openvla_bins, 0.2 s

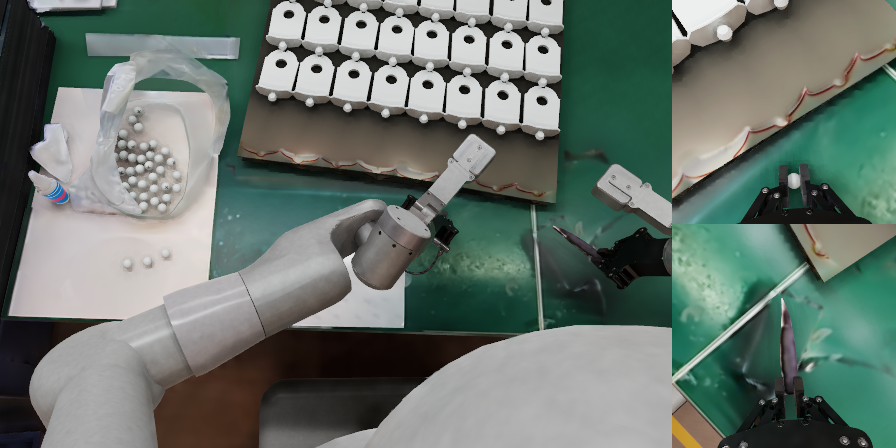R 384 49 882, -28 7 96, 63 -74 24, 9. L 154 -16 939, 36 -18 91, 77 61 -19, 11. Camera 905, 0 -31 -95

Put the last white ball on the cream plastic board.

128 128 128 128 128 128 0 128 128 127 127 129 128 0
